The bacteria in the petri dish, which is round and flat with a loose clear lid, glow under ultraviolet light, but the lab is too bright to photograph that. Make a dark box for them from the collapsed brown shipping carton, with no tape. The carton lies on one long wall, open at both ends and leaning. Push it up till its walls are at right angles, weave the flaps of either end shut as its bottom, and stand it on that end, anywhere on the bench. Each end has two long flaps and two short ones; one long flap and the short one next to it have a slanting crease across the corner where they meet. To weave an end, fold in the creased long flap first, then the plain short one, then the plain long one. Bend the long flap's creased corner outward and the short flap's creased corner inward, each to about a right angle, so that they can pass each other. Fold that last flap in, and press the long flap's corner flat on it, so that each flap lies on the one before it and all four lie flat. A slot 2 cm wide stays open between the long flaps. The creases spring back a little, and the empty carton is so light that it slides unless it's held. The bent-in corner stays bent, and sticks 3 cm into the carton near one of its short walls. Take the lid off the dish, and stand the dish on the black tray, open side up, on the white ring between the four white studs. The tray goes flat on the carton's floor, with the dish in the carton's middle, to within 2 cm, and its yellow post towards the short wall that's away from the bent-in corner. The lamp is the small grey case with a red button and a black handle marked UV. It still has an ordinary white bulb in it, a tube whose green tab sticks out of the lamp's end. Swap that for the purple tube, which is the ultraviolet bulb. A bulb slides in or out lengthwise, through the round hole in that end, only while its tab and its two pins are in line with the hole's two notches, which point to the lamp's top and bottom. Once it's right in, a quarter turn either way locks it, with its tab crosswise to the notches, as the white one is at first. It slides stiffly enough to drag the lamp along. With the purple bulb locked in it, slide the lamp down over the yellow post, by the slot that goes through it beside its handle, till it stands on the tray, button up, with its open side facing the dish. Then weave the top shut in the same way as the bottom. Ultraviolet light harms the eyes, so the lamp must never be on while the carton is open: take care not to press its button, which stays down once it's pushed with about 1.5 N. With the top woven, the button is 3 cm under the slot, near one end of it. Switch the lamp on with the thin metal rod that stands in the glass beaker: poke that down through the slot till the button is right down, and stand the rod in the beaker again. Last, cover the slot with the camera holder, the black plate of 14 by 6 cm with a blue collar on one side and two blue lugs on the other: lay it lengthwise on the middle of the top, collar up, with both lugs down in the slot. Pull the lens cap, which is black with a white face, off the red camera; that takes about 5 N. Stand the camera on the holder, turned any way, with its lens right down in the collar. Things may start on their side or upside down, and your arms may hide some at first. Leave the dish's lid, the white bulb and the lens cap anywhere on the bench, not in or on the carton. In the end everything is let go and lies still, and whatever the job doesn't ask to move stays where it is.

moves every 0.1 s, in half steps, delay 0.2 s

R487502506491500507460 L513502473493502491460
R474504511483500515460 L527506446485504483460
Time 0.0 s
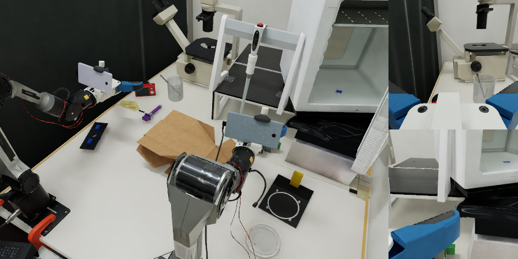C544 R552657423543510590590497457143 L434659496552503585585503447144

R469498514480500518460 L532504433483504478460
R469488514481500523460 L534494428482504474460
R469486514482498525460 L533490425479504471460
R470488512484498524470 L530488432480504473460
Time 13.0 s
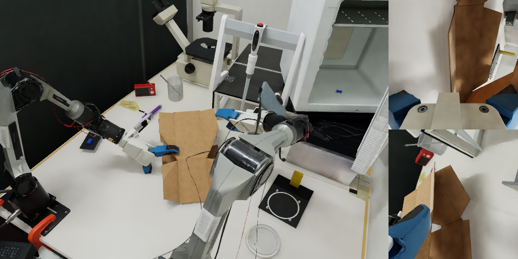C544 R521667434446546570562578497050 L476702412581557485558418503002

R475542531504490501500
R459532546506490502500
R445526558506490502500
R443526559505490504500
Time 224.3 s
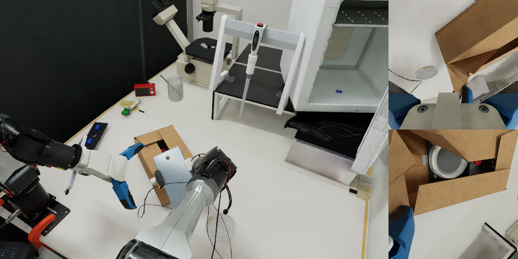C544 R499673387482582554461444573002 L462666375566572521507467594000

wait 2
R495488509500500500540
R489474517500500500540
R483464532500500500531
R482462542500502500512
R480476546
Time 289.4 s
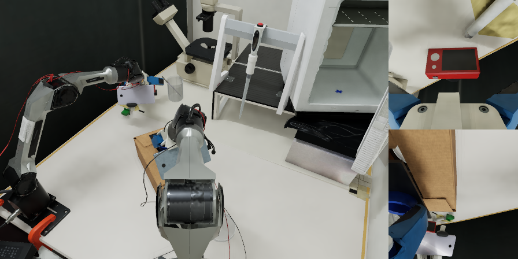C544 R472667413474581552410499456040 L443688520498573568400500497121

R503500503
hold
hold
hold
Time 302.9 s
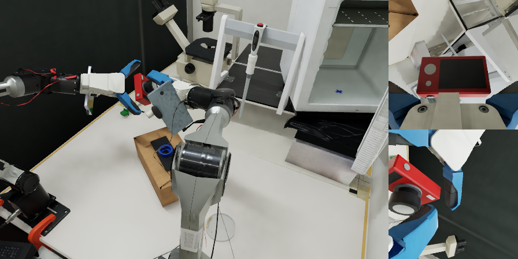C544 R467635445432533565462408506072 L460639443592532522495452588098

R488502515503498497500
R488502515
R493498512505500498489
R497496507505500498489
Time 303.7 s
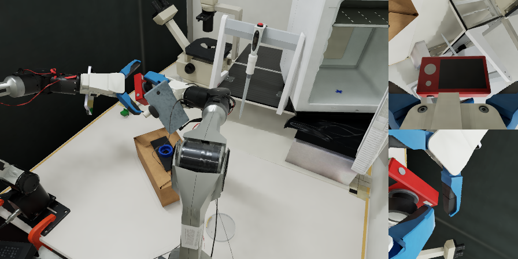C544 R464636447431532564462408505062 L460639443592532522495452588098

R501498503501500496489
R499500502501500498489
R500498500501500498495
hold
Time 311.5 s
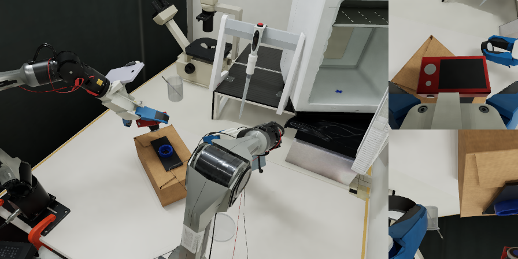C544 R511674424462569561412493454040 L465656418559578522576455453098

L539492494543526506490
L540494490545528506490
L540494490543528506490
L539498487543528506490
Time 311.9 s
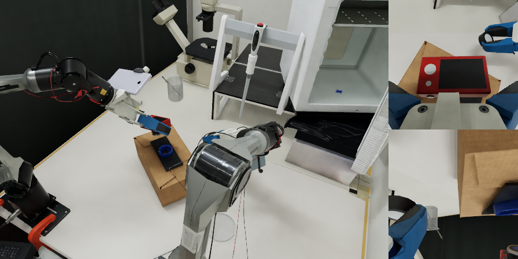C544 R511674424462569561412493453040 L467657416557577530571473435098

L537500487543528506490
L538500485543530506490
L537508487535524503490
L536516490526520499490
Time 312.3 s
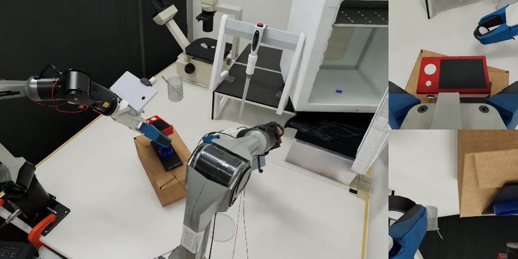C544 R511674424462569561412493453040 L469659414556574537561494421098

L535518492519514496490
L533516493511512494490
L533512493507510492490
L533508493505508491490
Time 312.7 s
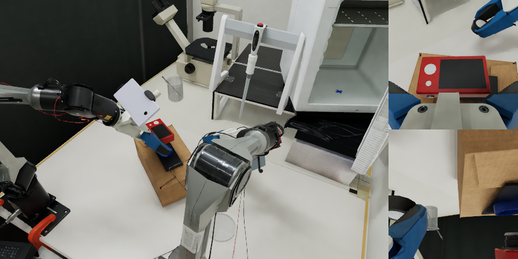C544 R511674424462569561412493453040 L470663413555572542555506417098

L530506494505508493490
L530508494505508493490
L528510494505508493490
L528504494505508493490
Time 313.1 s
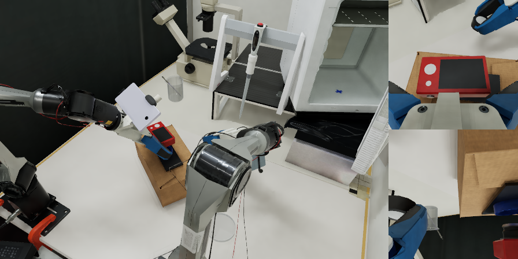C544 R511674424462569561412493453040 L470666413556571542555506417098

L528498494505506493490
L528494494505508493490
L529492492503508493490
L529492492505508493490
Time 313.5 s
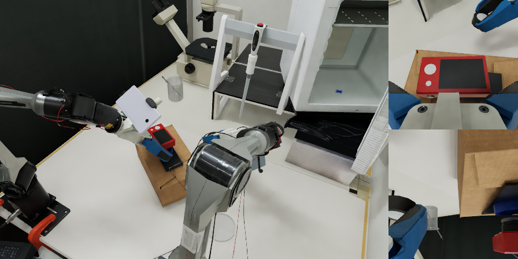C544 R511674424462569561412493453040 L470668414556571543555507417098

L528492494505508493490
L522494493502506494490
L515496495
L508498497
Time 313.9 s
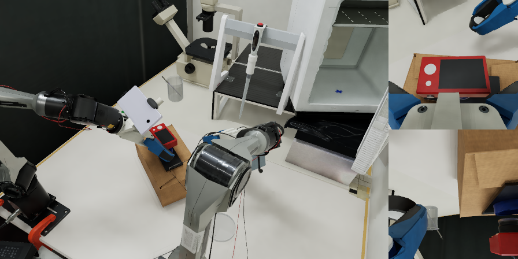C544 R511674424462569561412493453040 L472667413558570542554506416098

hold
hold
hold
hold
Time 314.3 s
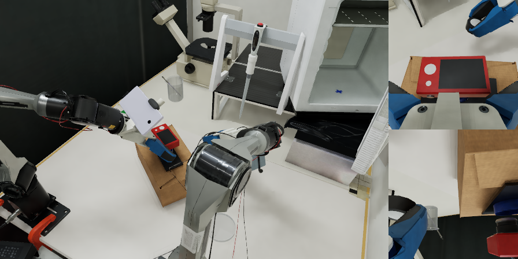C544 R511674424462569561412493453040 L474667413559569541552506415098

L500498496
L499498491
L500500489
L497502490
L495504496
L494504500
L493504502
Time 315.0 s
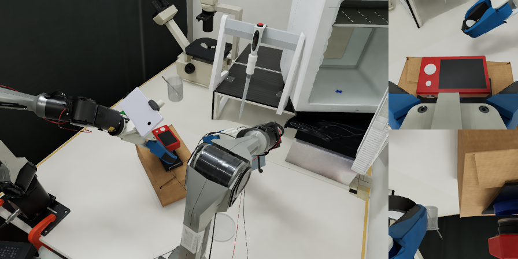C544 R511674424462569561412493453040 L475667411560568541552505415098

L492506503
L492506503
L492506505
L492506503
L492506503
L495504502
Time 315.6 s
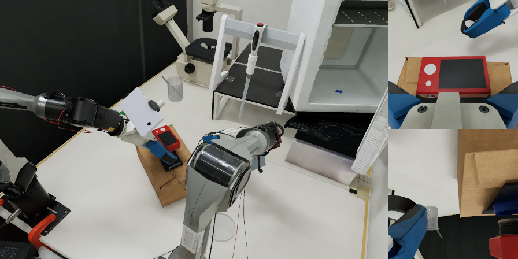C544 R511674424462569561412493453040 L475667410560568541552505415098

L497502501
hold
hold
hold
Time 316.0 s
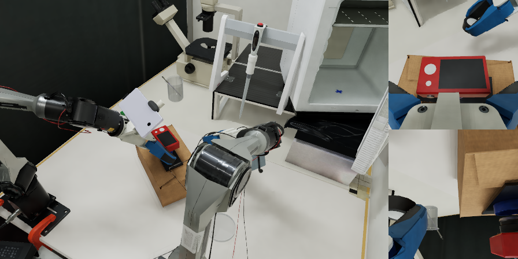C544 R511674424462569561412493453040 L474667411559569542553506415098

L500502500
L498506499
L498510499
L501510498
L503508497
L506506496
L508506495
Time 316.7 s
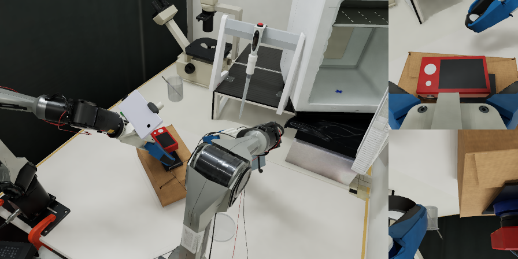C544 R511674424462569561412493453040 L472669411558570542553507416098

L508510495
L507516494
L507520494
L504524495
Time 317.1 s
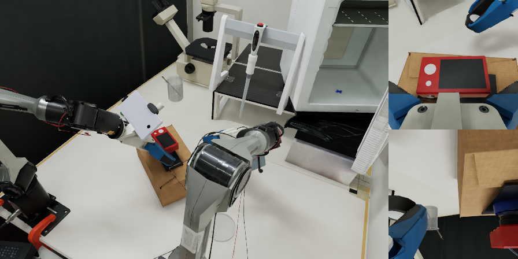C544 R511674424462569561412493453040 L473669411559569543553507416098

L502526494
L501522498
L503508499
L505502498
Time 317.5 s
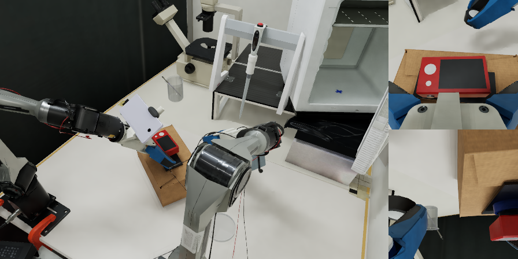C544 R511674424462569561412493453040 L473673411559569542553507415098

L505502498
L505502498
L505500498
L503502497
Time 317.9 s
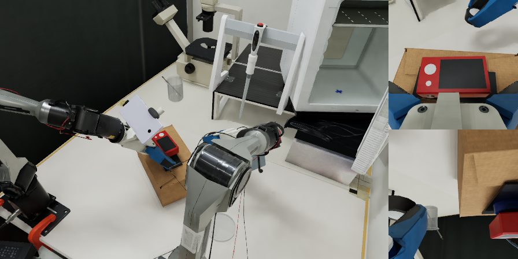C544 R511674424462569561412493453040 L473673411559569542553507416098

hold
hold
hold
hold
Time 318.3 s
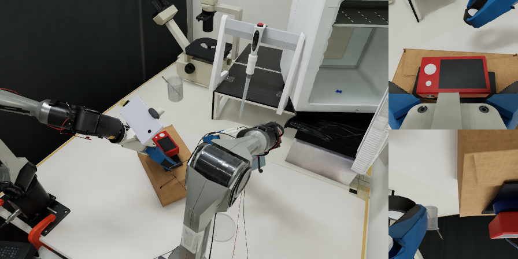C544 R511674424462569561412493453040 L473673411559569542553506415098

hold
R507530503494496493490 L500500500500500500535
R514558508488494487490 L500500500500500500535
R515566510488494487490 L499500502499500502525
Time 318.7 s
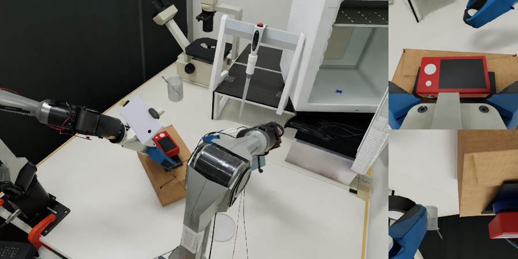C544 R510674423462569561412493453040 L474673411560569542552506415102

R523576513485494483490 L497502503501500503506
R525582514483494483490 L497502503
R523572513485494483490 L497502501
R521570512488496487490 L497502503
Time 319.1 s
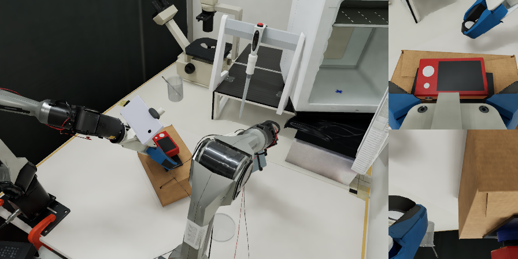C544 R512684424465576554414497449040 L474673410560568541552506415131

R517568511491498490490 L497502503
R513562509494500493490 L487484495
R510554508 L478466490
R507534505 L468446483
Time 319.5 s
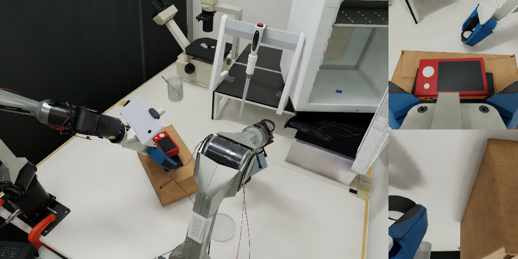C544 R514695425469582548416499446040 L474673410560568541552506415131

R504522501 L463430475
R501514503 L458424471
R499510502 L453424467
R499510502 L457440473
